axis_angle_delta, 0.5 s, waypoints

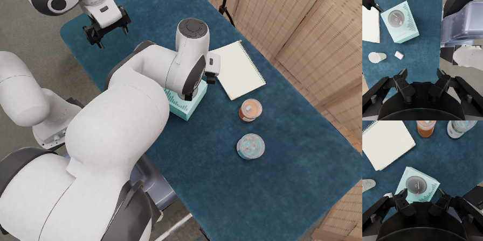R 469 7 184, 1 -2 -100, -66 -75 1, 84. L 328 258 300, 1 -1 -100, -100 -1 -1, 85. Camera 234 -263 968, 16 22 -96, 81 -58 0

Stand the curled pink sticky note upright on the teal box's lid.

right position: -0.4 -0.4 0.6; rotation: 0.94 0.15 -0.31 1.2; gripper: 8.5
